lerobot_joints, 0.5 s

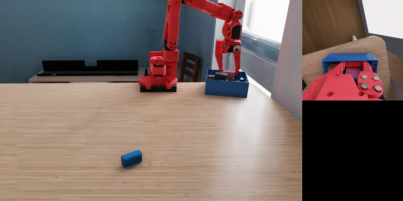R joints -99 5 14 70 -22, -29 203 45, 0 2 -100, 28 96 2, 31. Camera 653 -26 238, -92 1 -38, 1 100 0
{"j1.pos": -98.8, "j2.pos": 5.1, "j3.pos": 14.5, "j4.pos": 69.6, "j5.pos": -22.0, "grip.pos": 27}

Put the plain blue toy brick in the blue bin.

{"j1.pos": -99.1, "j2.pos": 2.0, "j3.pos": 13.0, "j4.pos": 73.8, "j5.pos": -22.2, "grip.pos": 40}
